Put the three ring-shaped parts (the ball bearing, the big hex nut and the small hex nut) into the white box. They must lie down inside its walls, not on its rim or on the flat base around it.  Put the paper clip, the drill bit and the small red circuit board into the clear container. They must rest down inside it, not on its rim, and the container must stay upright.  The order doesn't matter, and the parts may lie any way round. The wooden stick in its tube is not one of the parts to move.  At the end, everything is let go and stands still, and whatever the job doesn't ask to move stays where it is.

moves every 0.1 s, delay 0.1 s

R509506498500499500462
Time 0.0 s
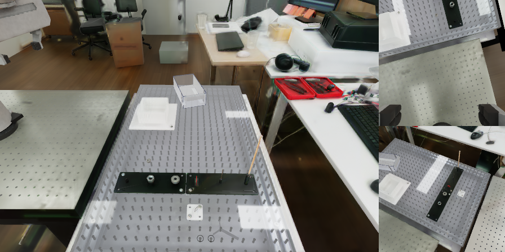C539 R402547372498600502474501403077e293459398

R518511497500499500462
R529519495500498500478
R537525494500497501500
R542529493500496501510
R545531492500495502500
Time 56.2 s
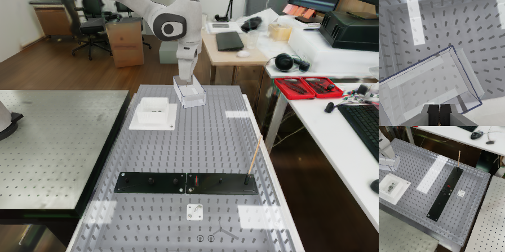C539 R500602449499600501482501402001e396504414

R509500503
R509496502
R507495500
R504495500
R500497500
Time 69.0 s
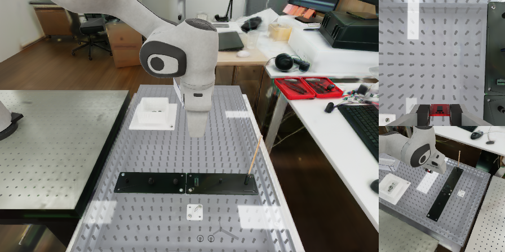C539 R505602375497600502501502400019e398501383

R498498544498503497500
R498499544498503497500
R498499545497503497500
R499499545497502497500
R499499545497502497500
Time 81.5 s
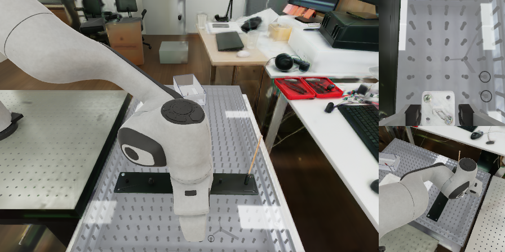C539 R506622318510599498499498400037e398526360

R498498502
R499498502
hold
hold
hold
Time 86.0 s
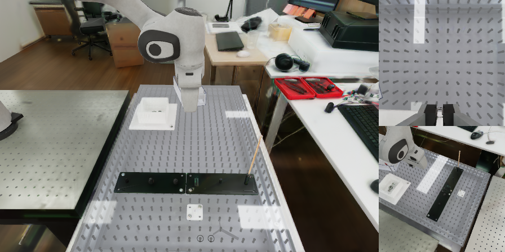C539 R502601401502600504500504400006e395495392

R498498542496502499500
R498498542496502499500
R499498542496502500500
R500498542496502500500
R501498543496502500500
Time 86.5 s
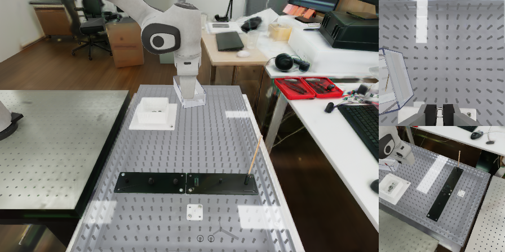C539 R500601420501600504500504400006e395495400

R502499543496502500500
R504501544496502500500
R505504544496502500500
R506506544496502500500
R507508544496502500500
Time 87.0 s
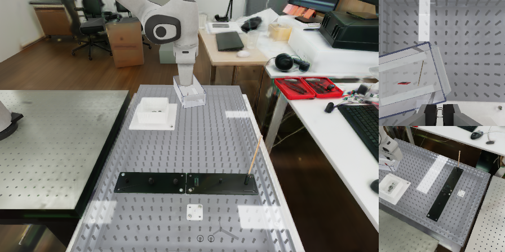C539 R497599438500600503500503400006e394496407

R508509545496502499500
R509509543497502499500
R509508531497502499500
R509509526497502499500
R510509522496502499500
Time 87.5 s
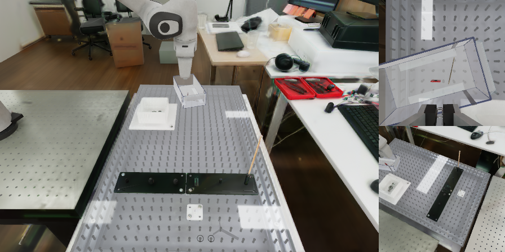C539 R496601455498600503501503400006e395500414

R510509521496502499500
R509509520496502498500
R509510517496502498500
R508511512497502498500
R509512509497502498500
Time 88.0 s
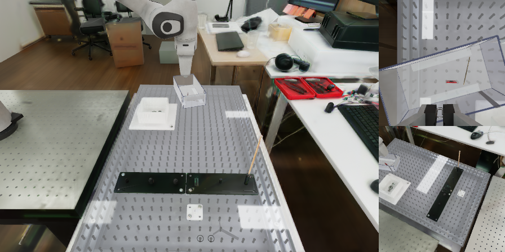C539 R496602462498600503501503400006e395505417

R509512507497502498500
R508511507497502498500
R508511508496502499500
R507509507496502499500
R507507505496502498500
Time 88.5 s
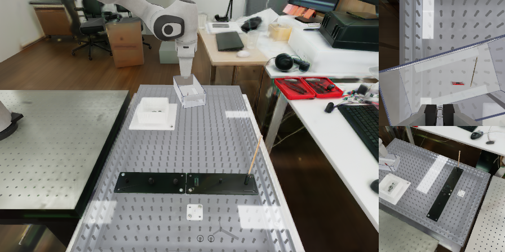C539 R496605465497600503500503400006e396508418

R508506503497502498500
R508505501497502498500
R508504500497502498500
R507504500497502498500
R506504500497501498500
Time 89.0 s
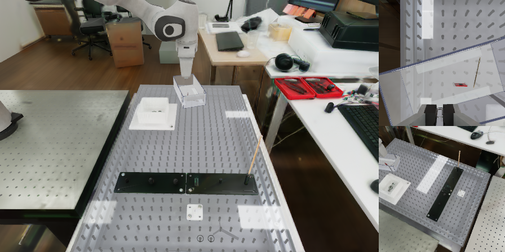C539 R497606466498600502500502400006e396509419

R504503501
R502502501
hold
hold
R500498499
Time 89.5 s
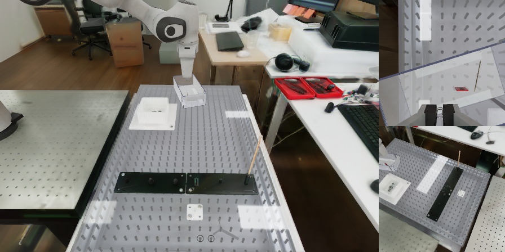C539 R498607466499600501499501400006e397512420

R499499498
R499499498
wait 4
R498510500
R498520500
R498533500
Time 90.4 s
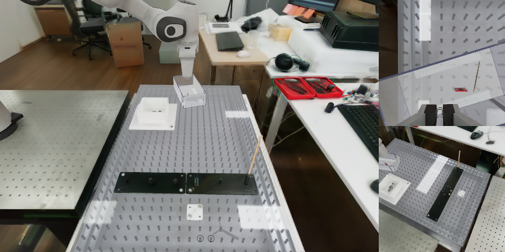C539 R498607466499600500499500400006e397512420

R499542500
R502539501
R506533502
R508520503502500497514
R509510504502500497513
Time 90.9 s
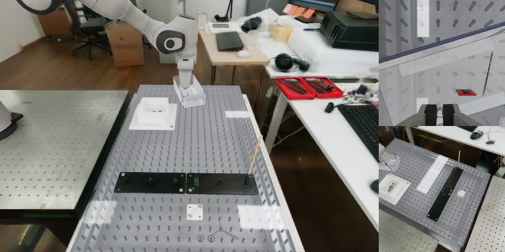C539 R496619465496600499499499400007e398517421

R509503504502500497510
R509501504502500497500
R508502504502500497500
R507503503501500497500
R506504503
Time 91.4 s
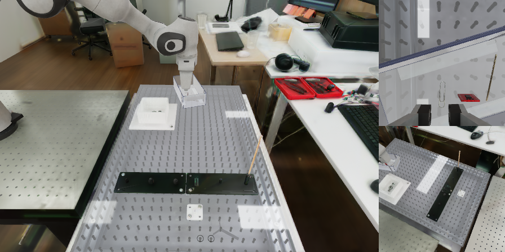C539 R497620465497600499499499400017e398519421

R504504502
R502492501
R501481500
R500461499
R498445498
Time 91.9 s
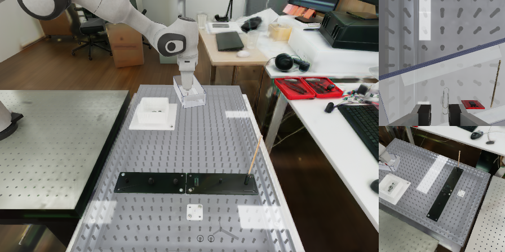C539 R499620466500600500499500400017e398519421

R489434495500500502540
R478430491499500503540
R469440487499500504528
R463452484499500505507
R466470485499500506500
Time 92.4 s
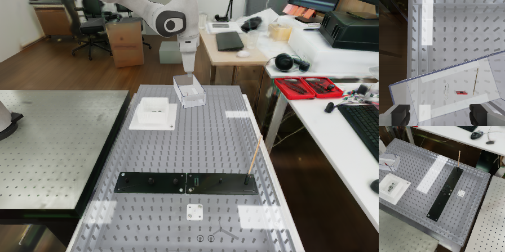C539 R500600467504600501500501400059e396508420

R471483486499501506500
R476492489499501505500
R480495491499501505500
R482495493500501504500
R484494493500501504500
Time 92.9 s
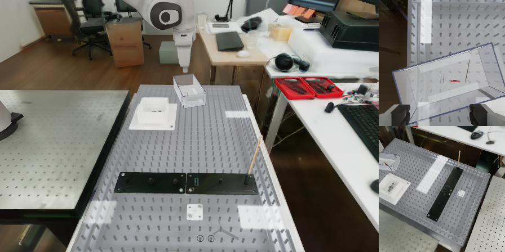C539 R496595465502600500500500400059e393500418

R486494494500501503500
R488497496500501503500
R490500498500500503500
R494503501
R498503502
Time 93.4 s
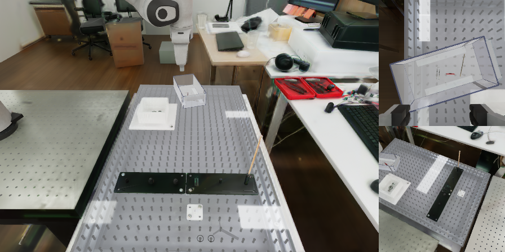C539 R493593463500600499499499400059e391496417

R501503502
R502502501
R503501501
R503501501
R503501501
R503501502
R503501502
R503501502
R503501501
R503501501
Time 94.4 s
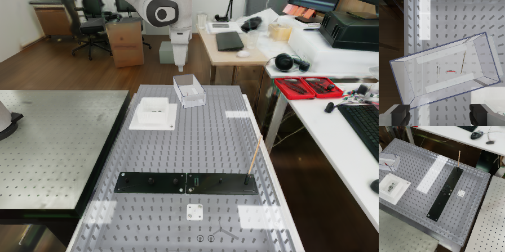C539 R492593463499600500499500400059e391496417

R502502501
R501502500
R501501500
hold
hold
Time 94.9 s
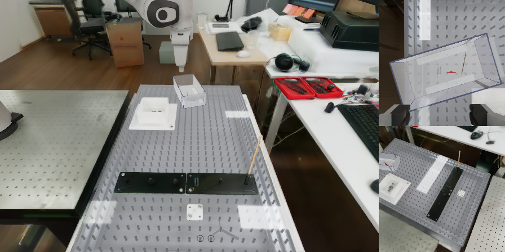C539 R492594463499600500499500400059e392497417

hold
hold
hold
hold
hold
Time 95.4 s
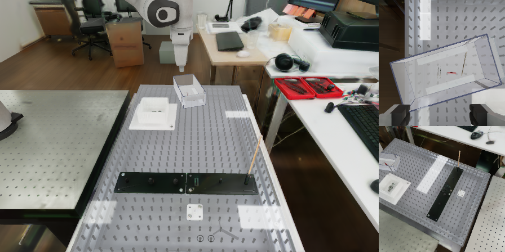C539 R493594463499600500499500400059e392497417

hold
hold
hold
hold
hold
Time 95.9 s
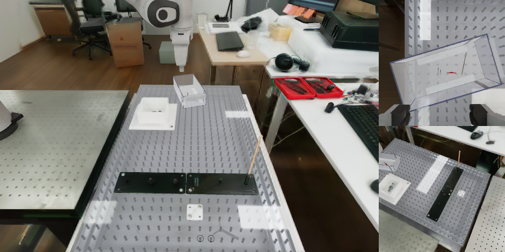C539 R493594463499600500499500400059e392497417

hold
hold
hold
hold
hold
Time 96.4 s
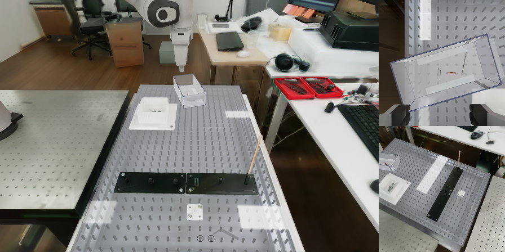C539 R493594463499600500499500400059e392497417

done
